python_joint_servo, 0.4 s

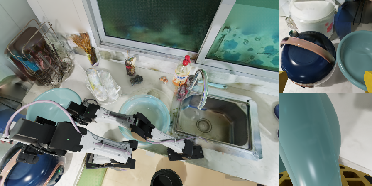R joints 69 154 149 -47 0 90, 229 385 93, 22 59 -78, -27 -73 -63, 23. L joints 77 53 94 -79 0 0, 41 420 395, 17 79 -60, 98 -21 0, 94. Camera -120 31 972, 49 -3 -87, -8 -100 -1
right.servo_j([1.212, 2.680, 2.603, -0.821, 0.001, 1.566])
right.gripper.move(0.023)
left.servo_j([1.350, 0.918, 1.647, -1.373, 0.000, -0.002])
left.gripper.move(0.094)

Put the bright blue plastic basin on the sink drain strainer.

right.servo_j([1.204, 2.648, 2.577, -0.798, -0.005, 1.562])
right.gripper.move(0.000)
